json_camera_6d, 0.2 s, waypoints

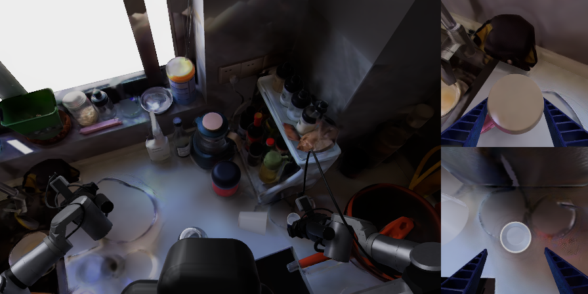R 285 272 1103, -18 4 98, 93 -32 19, 78. L -518 166 1080, -56 -15 82, 68 -65 35, 74. Camera 1169, 2 -47 -88
{"right": {"position": [0.285, 0.272, 1.103], "rotation": [-0.321, -0.947, -0.021, 0.929, -0.319, 0.188], "gripper": 0.078}, "left": {"position": [-0.518, 0.166, 1.080], "rotation": [-0.478, -0.747, -0.462, 0.677, -0.648, 0.349], "gripper": 0.074}}

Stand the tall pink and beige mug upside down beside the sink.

{"right": {"position": [0.285, 0.272, 1.103], "rotation": [-0.321, -0.947, -0.021, 0.929, -0.319, 0.188], "gripper": 0.078}, "left": {"position": [-0.519, 0.165, 1.080], "rotation": [-0.474, -0.747, -0.466, 0.677, -0.648, 0.350], "gripper": 0.057}}
